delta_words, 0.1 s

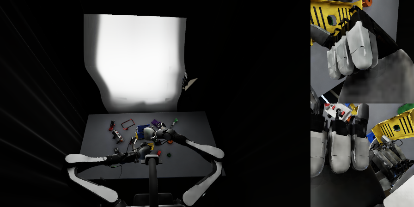R 19 1010 492, 19 95 23, 97 -16 -16, 90, tips 25 135 74, 29 18 84, 25 75 10, 40 75 -2, 55 74 -17. L -83 1090 404, -15 97 20, 98 12 15, 2, tips 35 -87 65, 34 -56 67, 16 -73 11, 30 -72 -4, 44 -72 -18. Camera 1192, 2 79 62, 100 -3 0

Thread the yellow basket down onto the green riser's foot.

R right 0 open 5t500499500i500501500 L right 1 up 7 away 4 tipaway 1 tipright 1 close 2t500500500i500500500
